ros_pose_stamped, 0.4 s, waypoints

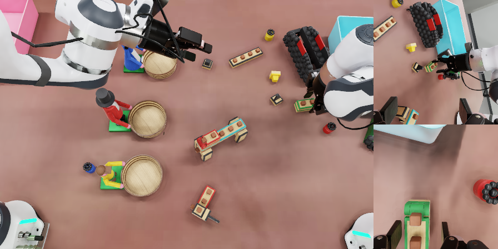R 412 -377 45, 0 0 -100, -98 -20 0, 52. L 443 -12 266, 1 -86 -51, -28 -49 82, 77. Camera -4 -1 896, 36 3 -93, 3 -100 -2
right_pose: {position: {x: 0.4124, y: -0.3768, z: 0.0445}, orientation: {x: 0.774, y: -0.634, z: -0.001, w: 0.001}}
right_gripper: {position: 0.0520}
left_pose: {position: {x: 0.4428, y: -0.0116, z: 0.2657}, orientation: {x: 0.861, y: -0.119, z: 0.073, w: 0.489}}
left_gripper: {position: 0.0774}

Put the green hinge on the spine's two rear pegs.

right_pose: {position: {x: 0.4185, y: -0.3744, z: 0.0261}, orientation: {x: 0.774, y: -0.633, z: -0.003, w: 0.001}}
right_gripper: {position: 0.0515}
left_pose: {position: {x: 0.4426, y: -0.0114, z: 0.2655}, orientation: {x: 0.862, y: -0.119, z: 0.072, w: 0.488}}
left_gripper: {position: 0.0770}
